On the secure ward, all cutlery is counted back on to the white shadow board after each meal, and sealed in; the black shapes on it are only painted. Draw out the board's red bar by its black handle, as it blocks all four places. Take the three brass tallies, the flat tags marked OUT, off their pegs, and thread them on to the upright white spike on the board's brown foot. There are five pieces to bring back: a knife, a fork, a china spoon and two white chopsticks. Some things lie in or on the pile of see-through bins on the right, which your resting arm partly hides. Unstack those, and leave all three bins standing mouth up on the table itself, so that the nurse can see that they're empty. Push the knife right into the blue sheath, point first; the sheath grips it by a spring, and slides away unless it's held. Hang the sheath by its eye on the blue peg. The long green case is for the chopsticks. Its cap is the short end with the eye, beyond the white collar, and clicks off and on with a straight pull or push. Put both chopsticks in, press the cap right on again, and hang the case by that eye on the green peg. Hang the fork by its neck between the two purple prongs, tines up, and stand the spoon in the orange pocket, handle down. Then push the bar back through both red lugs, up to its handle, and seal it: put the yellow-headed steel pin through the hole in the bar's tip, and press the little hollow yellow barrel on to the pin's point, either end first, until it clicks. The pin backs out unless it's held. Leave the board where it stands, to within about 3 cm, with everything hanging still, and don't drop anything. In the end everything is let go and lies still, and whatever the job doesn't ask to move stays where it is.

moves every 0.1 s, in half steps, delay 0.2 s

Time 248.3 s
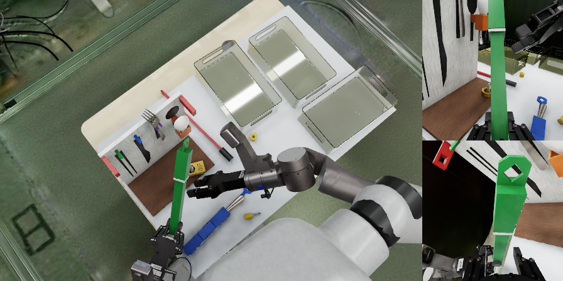C572 R489751304411545494531570564041e621712277 L477775288537509593593486465023e469722161

L493498502
L493498502
L495498502
L497498503
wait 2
R487510500496504499500
R475520499495506496500
R480512497494504498500
R479506499
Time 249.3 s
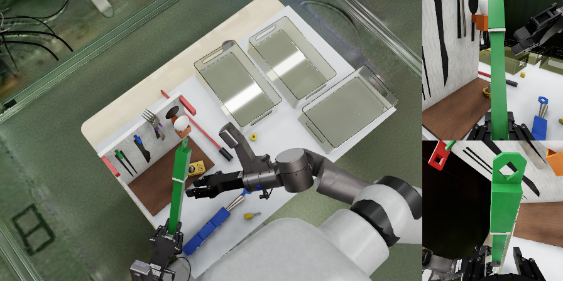C572 R487754304412547496534570562041e619714276 L477775288536509593593487465023e469722161

R478510500
R479512499
R487506500
R489504500
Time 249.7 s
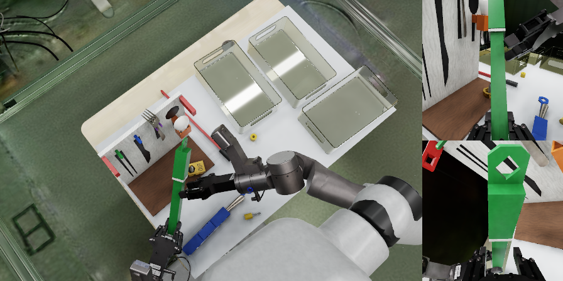C572 R483756304412547496535571561041e615718276 L477775288536509593593487465023e469722161

R489504500
R487506500
R487506500
R487506500
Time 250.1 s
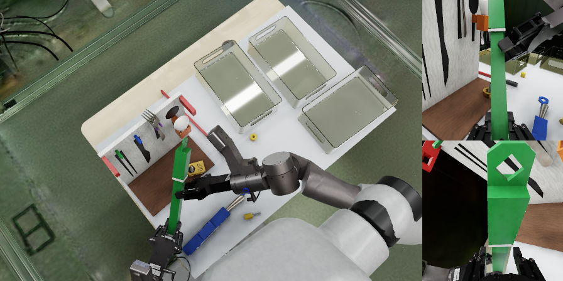C572 R481757304412547496535571561041e613720276 L477775288536509593593487465023e469722161

R490506498
R494504498
R498500499
hold
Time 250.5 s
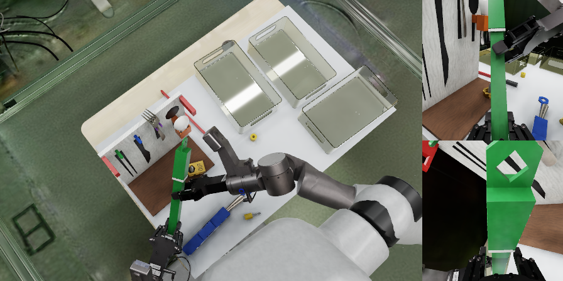C572 R479758304412547495534571561041e612721277 L477775288536509593593487465023e469722161

hold
R500498500500500500460
R500498500500500500460
R498498499500500500472
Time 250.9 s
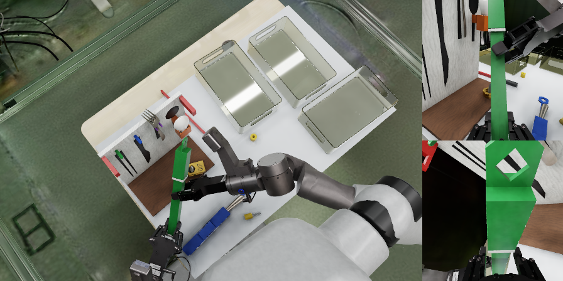C572 R479758304412547496535571561029e611721277 L477775288536509593593487465023e469722162

R499498502500500500478
R499498502500500500478
R499498502500502500478
hold
hold
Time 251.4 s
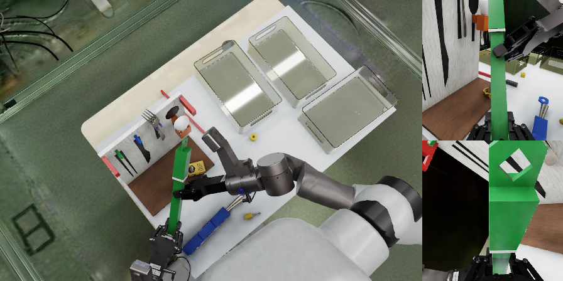C572 R479758304412547496535571561023e611721276 L477775288536509593593487465023e469722162

hold
hold
L501502498500500500522
L501502498500500500522
L501502498500500500518
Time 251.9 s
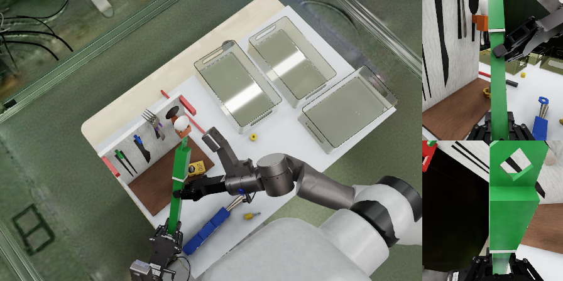C572 R479758304412547496535571561023e611721276 L476775288536508593593487465024e469722162

hold
L501504498
L501506498
L501506498
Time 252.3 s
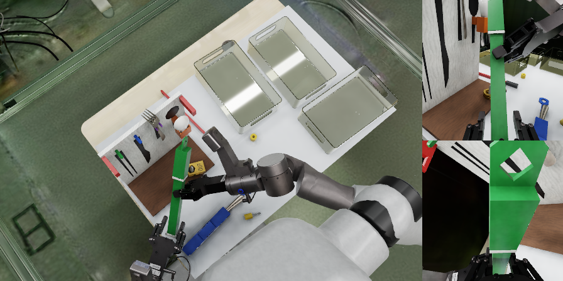C572 R479758304412547496535571561023e611721276 L476774288536508593593487465042e469722161

L501504498
L501504498
L494504481
L486502463
L479498441
L477492431
L486496452
R494500500506500496490 L486494452
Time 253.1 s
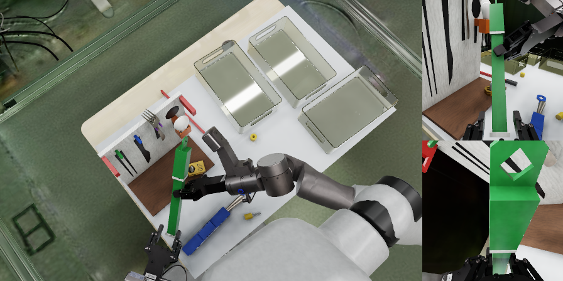C572 R479758304412547496535571561023e611721276 L473773279536507593593487465042e467718156

R485500501512500492490 L481484442
R478494500512500492490 L479488437
R469492503518502485490 L483488438
R459492506527504480490 L481484435
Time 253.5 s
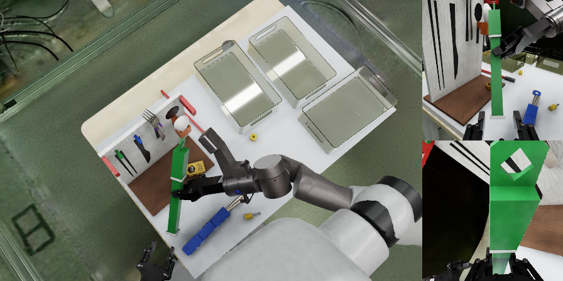C572 R477758304415552499539565565023e607724276 L469770269536507593593487465042e464711150

R450482503530502481490 L488494457
R447482504530500481490 L498502482
R454484504527500485490 L501502496
R459490506526498488490
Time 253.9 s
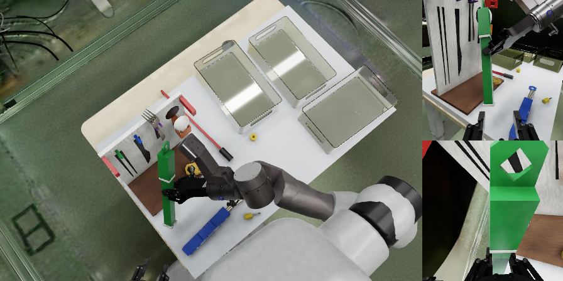C572 R470758306424564514550543575023e597729276 L466768262536508593593487465042e462705146

R470496506522498491490
R476500508521498495490
R472504511529500498490
R469508514535502498490
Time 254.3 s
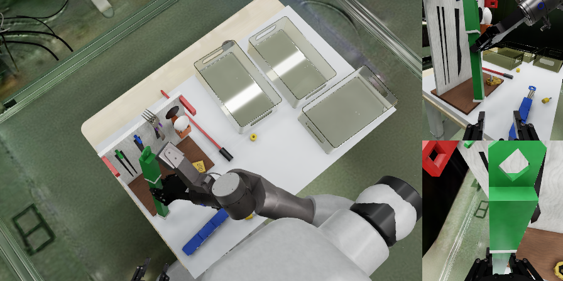C572 R464756308428566524552527581023e587732278 L466768261536508593593487465042e462705146

R466514511536504501490
R467514513535506503490
R479512505522504500490
R483510506511502500490
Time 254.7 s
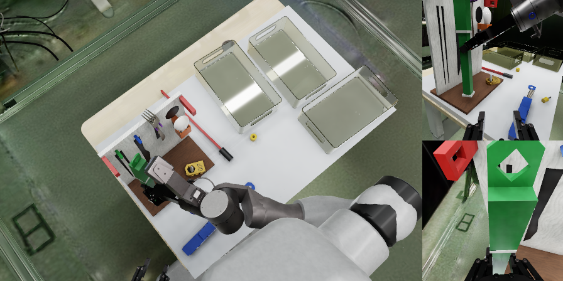C572 R458758311429556543555507583023e583733281 L466768261536508593593487465042e462705146

R482504515506500500490
R486506516506500500490
R487502512
R489504511504502500490
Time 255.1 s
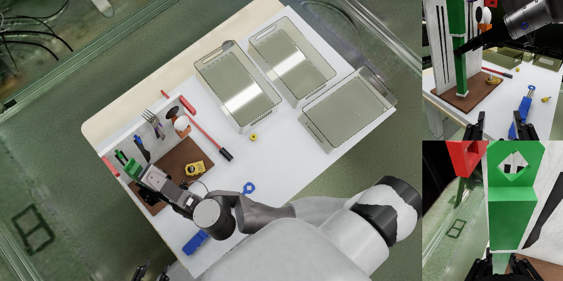C572 R455759313430554546556502583023e580734282 L466768261536508593593487465042e462705145

R488504510
R489504511504500500490
R489502511
R493500506
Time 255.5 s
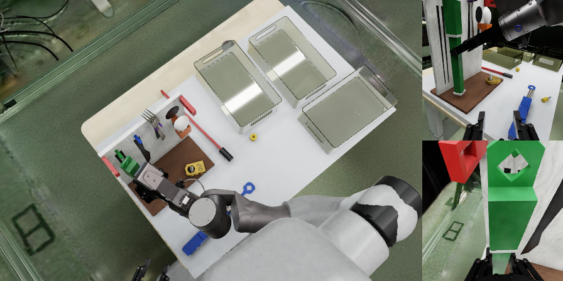C572 R453760315430553547556501583023e579734283 L466768261536508593593487465042e462705145

R497500503
hold
hold
R495500507
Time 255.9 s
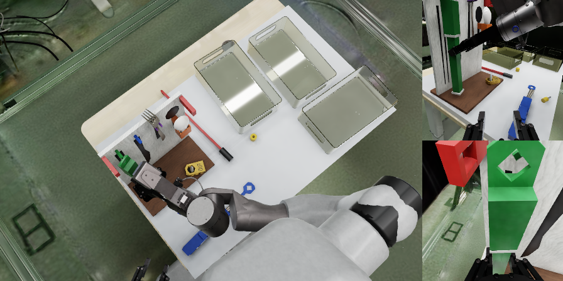C572 R452760316430553548556500583023e578734284 L466768261536508593593487465042e462705145

R492498510
R491498512
R493500512
R493502512
R493502512
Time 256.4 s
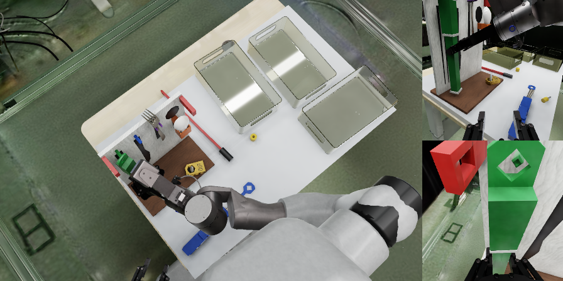C572 R451760317430553548556500583023e576734284 L466768261536508593593487465042e462705145

R494506511
R495510509
R498508506
R499502504
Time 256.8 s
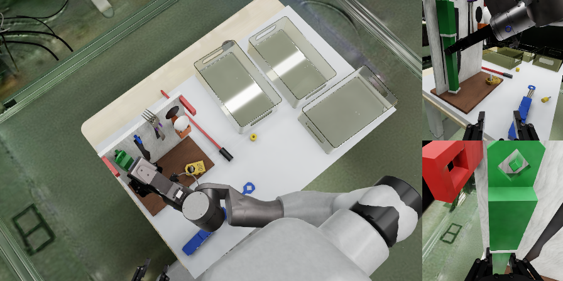C572 R449761319430553548556500583023e575734285 L466768261536508593593487465042e462705145

hold
hold
R501500503502502501514
R501500503502502501511
R500502500500500500509
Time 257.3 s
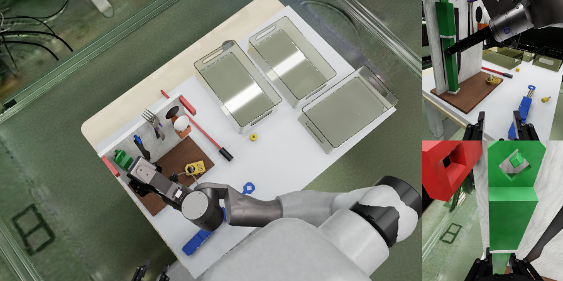C572 R449761320430552548556500583024e575734285 L466768261536508593593487465042e462705145

R501504498
R501504498
R503504499
R503504499
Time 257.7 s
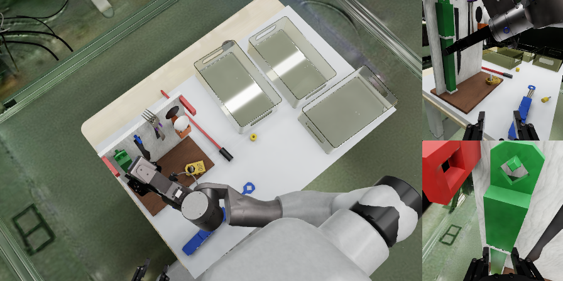C572 R449761320430552549557500582033e575734285 L466768261536508593593487465042e462705145

R503504499
R503504499
R519490488
R537476475
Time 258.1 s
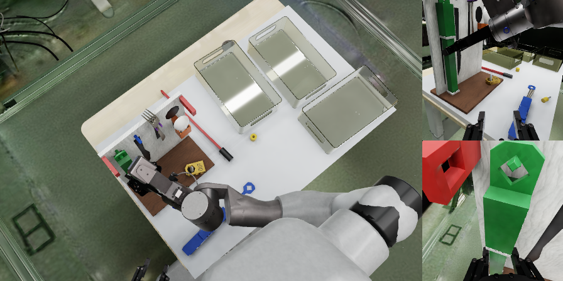C572 R449761320430552549557500582033e576734285 L466768261536508593593487465042e462705145

R554480469493502506500
R566492471489504511500
R573502476488504510500
R573512481484504513500
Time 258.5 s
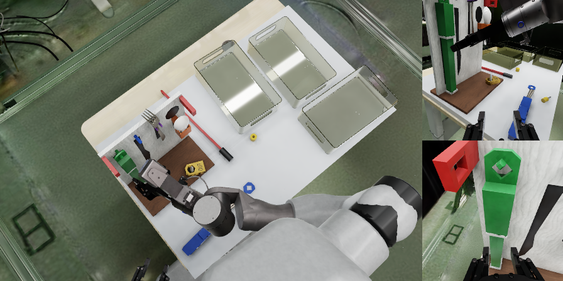C572 R458757315428550548558505582033e585732282 L466768261536508593593487465042e462705145

R576522486481506516500
R576530490480506514500
R574528489480506514500
R574526489482508515500
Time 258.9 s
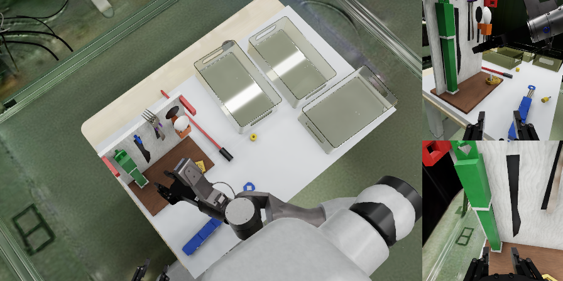C572 R472760312424547544559522578033e602726280 L466768261536508593593487465042e462705145

R574526489482508513500
R573528487481506512500
R575528488478508513500
R570528490479508511500e549452482
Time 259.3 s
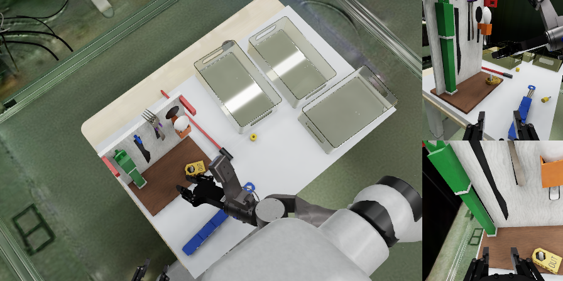C572 R485763310420544542559539571033e615717277 L466768261536508593593487465042e462705145

R568530489476508508500e545452483
R573532489472510507500
R559526490479508505500
R557528489476508502500
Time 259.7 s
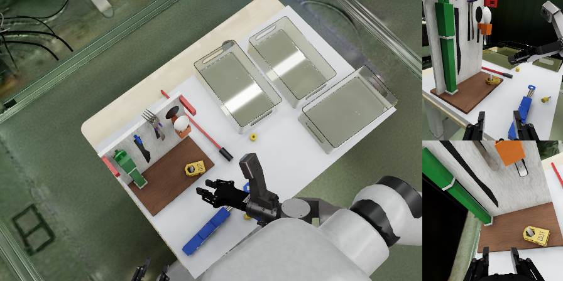C572 R498768308419544539558557558033e625708275 L466768261536508593593487465043e462705145

R562530489468510501500
R555526491470510500500
R541518492477508498500
R535516492475508497500
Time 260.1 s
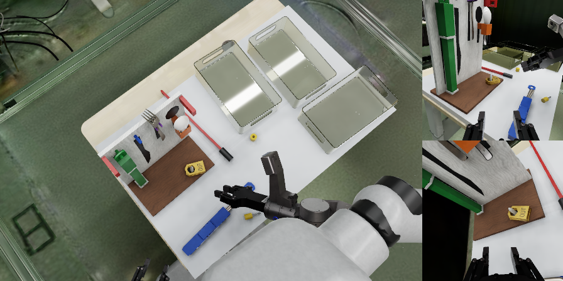C572 R509773306421550535561568541033e630700276 L466768261536508593593487465043e462705145

R535518492471508498500
R533518491467510496500
R531518490466510494500
R523516489464510493500
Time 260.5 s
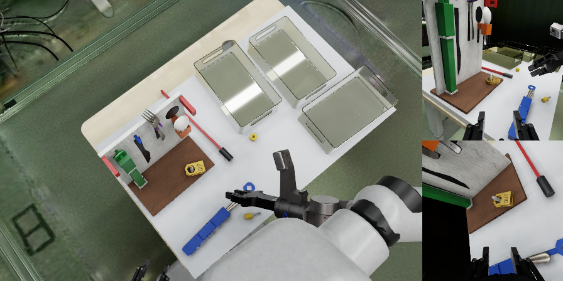C572 R516777304424558529564573522033e633696277 L466768261536508593593487465043e462705145

R518514492464512493500e503494493
R511510493466514494500e500502487
R507510494466514494500
R500506496470510495500
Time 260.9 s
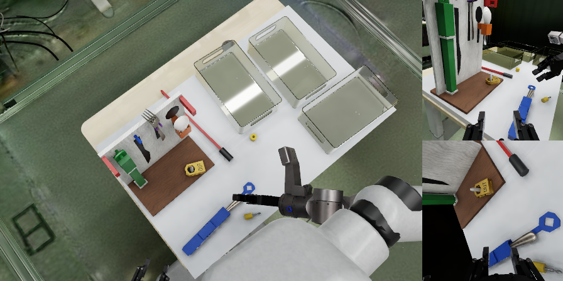C572 R520781302429568519569572496033e634694278 L466768261536508593593487465043e462705145

R494502500474510495500
R490502498474512495500
R486500497472512494500
R484502496469512491500
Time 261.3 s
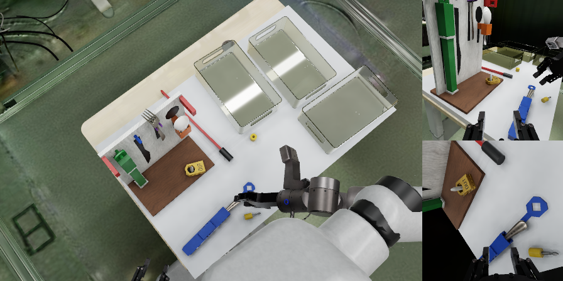C572 R520783300434575508571566475033e632696277 L466768261536508593593487465043e462705145

R480500497467512490500
R475500497468514488500
R475502497469514486500e459558489
R470500493470514484500e449564487
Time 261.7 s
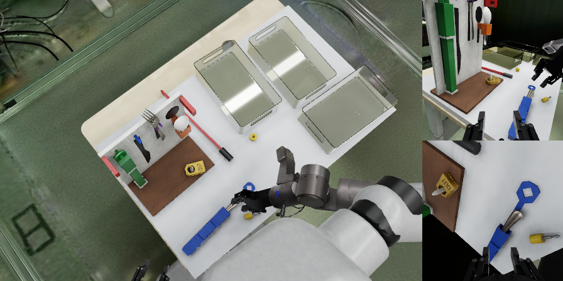C572 R518784298442581495573550454033e628704277 L466768261536508593593487465043e462705145

R468500494470514482500
R463498490472514483500
R461500490473512481500
R461506485471512481500
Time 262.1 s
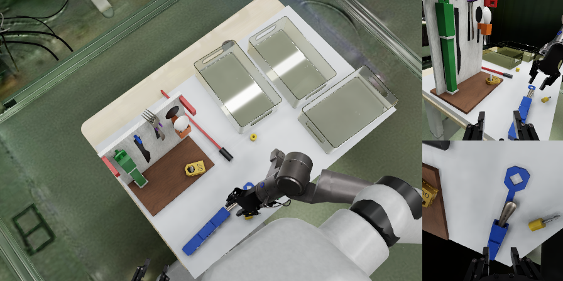C572 R514785295452586482573527438033e617716278 L466768261536508593593487465043e462705145

R461512490473512481500
R472508494483506487500
R483512500493502495500
R492520499497502497500
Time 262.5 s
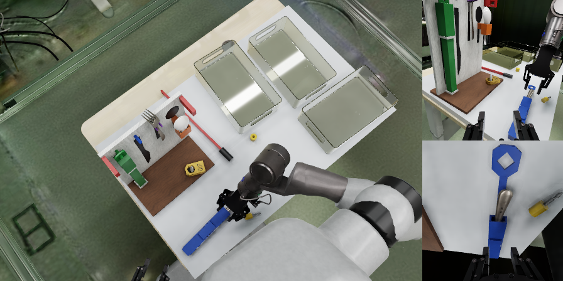C572 R508786292462587469571506430033e606724281 L466768261536508593593487465043e462705145

R495524496495502496500e494502517
R495518496e496500518
R499516502499500497500
R498514499497500497500
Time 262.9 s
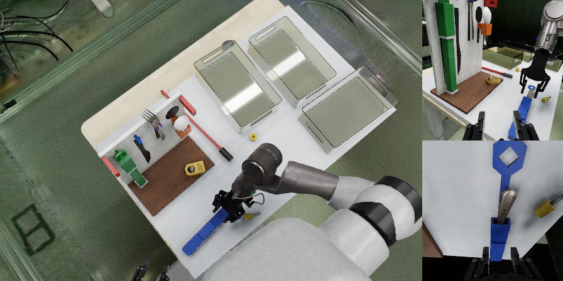C572 R506790292463587467570503428033e603726283 L466768261536508593593487465043e462705145

R496514499
R495514496496500499500
R497510497
R499504497
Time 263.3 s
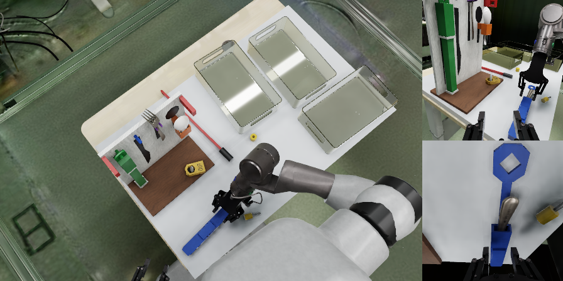C572 R506793292465587466570500428033e602726284 L466768261536508593593487465043e462705145

hold
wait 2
R499506497500502500510
R499510497500502500510
R501512496498502499506
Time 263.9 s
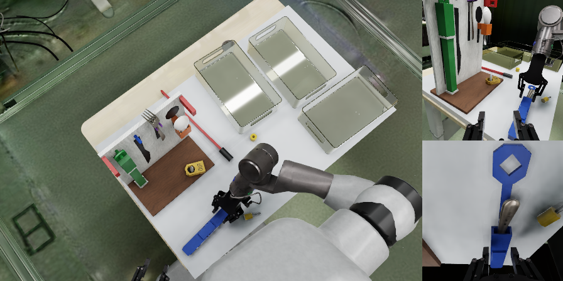C572 R506794292464587466569500428036e601726284 L466768261536508593593487465043e462705145

R503512497
R503514497
R503512499
R501512498
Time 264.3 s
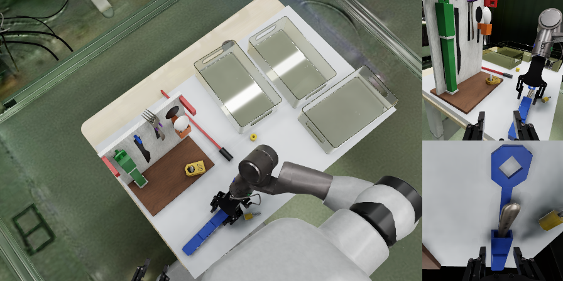C572 R506796292464587466569500427042e601727283 L466768261536508593593487465043e462705145

R501514498
R501512498
R500506500
hold
